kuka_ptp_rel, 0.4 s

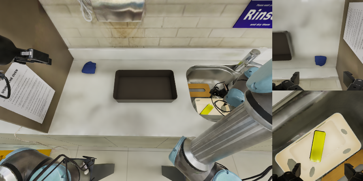R joints 48 -71 127 -149 -88 -6, 440 -511 157, 5 0 -100, 58 81 3, 88. L joints 71 -127 113 -103 -82 -16, 374 358 590, 47 -1 -88, 2 100 0, 87. Camera 77 -1 932, 48 3 -88, 3 -100 -1

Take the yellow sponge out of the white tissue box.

R: PTP_REL {A1 -0.05, A2 0.86, A3 0.58, A4 -1.43, A5 -0.16, A6 0.31}
L: GRIP(87.6)
